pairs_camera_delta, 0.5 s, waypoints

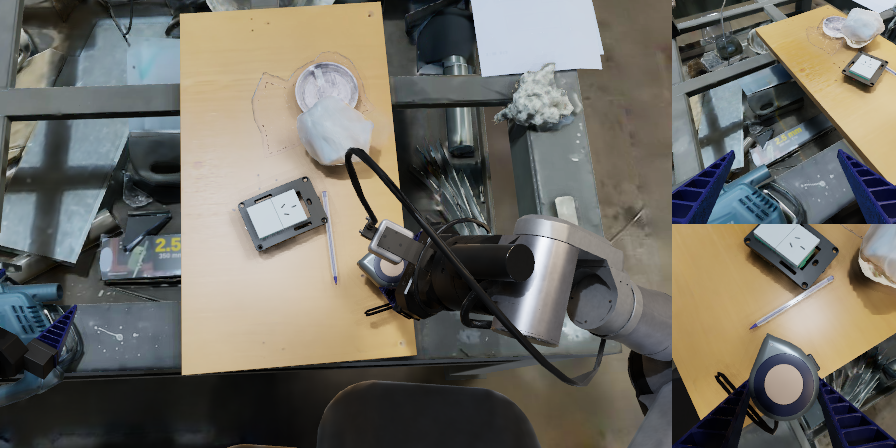R 80 61 884, -48 1 88, 42 -87 24, 64. L -374 85 787, 34 -55 76, 90 42 -11, 103. Camera 928, 0 -27 -96

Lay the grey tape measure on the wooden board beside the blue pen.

R: position x=-13 y=+2 z=+33 rotation rx=-0.3 ry=+0.3 rz=-0.2 grip=-18
